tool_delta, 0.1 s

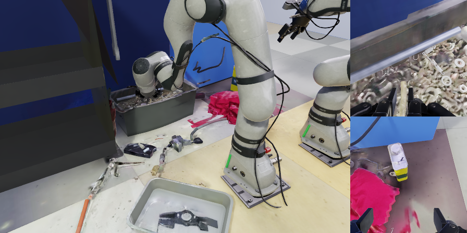R 563 341 1244, -19 88 43, 89 -2 45, 89. L -134 621 1134, 0 77 64, 100 0 -1, 21. Camera 724, 0 54 84, 100 0 0

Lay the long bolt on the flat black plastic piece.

L502500495500500500501
